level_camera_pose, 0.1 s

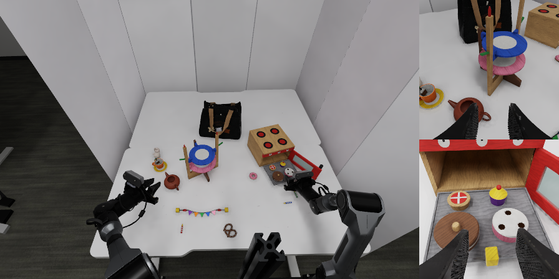R 384 879 564, -17 44 88, 98 -1 19, 43. L -228 707 432, 46 44 77, 86 1 -51, 26. Camera 961, -1 73 68, 100 2 0
R596720391483544588598499519043 L443677358546544577586501449026

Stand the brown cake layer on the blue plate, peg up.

R591714400512534593599499488065 L443677358546544577586501449027
